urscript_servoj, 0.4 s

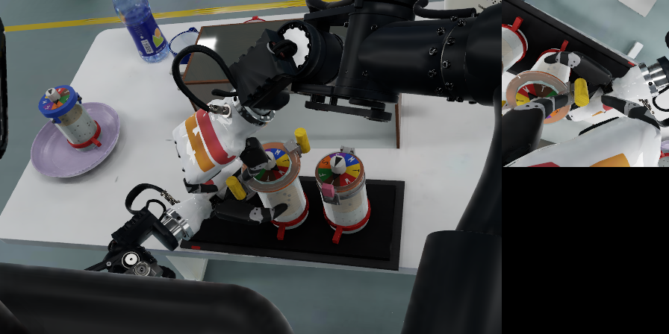R joints 101 -16 -17 78 -112 -13 39, 337 37 172, 16 8 -98, -47 88 0, 38, tips -8 102 205, -9 162 210, -16 119 145, -37 124 145, -55 128 144. L joints -10 5 -48 -84 92 11 1, 385 -5 86, 4 -97 -23, 100 4 0, 65, tips -16 103 185, -14 193 188, 1 134 131, 21 141 129, 39 150 128. Camera -16 -215 715, 54 32 -77, 21 -95 -25
servoj([1.7575, -0.2817, -0.2939, 1.3558, -1.9485, -0.2284, 0.6799]) # right
rq_move(163) # right
set_thumb([-0.008, 0.102, 0.205]) # right
set_index([-0.009, 0.162, 0.210]) # right
set_middle([-0.016, 0.119, 0.145]) # right
set_ring([-0.037, 0.124, 0.145]) # right
set_little([-0.055, 0.128, 0.144]) # right
servoj([-0.1664, 0.0906, -0.8345, -1.4704, 1.6073, 0.1952, 0.0179]) # left
rq_move(81) # left
set_thumb([-0.016, 0.103, 0.185]) # left
set_index([-0.014, 0.193, 0.188]) # left
set_middle([0.001, 0.134, 0.131]) # left
set_ring([0.021, 0.141, 0.129]) # left
set_little([0.039, 0.150, 0.128]) # left

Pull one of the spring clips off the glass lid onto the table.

servoj([1.7723, -0.2687, -0.3385, 1.3439, -1.9224, -0.2595, 0.6728]) # right
rq_move(255) # right
set_thumb([-0.008, 0.114, 0.203]) # right
set_index([-0.009, 0.151, 0.205]) # right
servoj([-0.1645, 0.0900, -0.8341, -1.4666, 1.6074, 0.1964, 0.0217]) # left
rq_move(204) # left
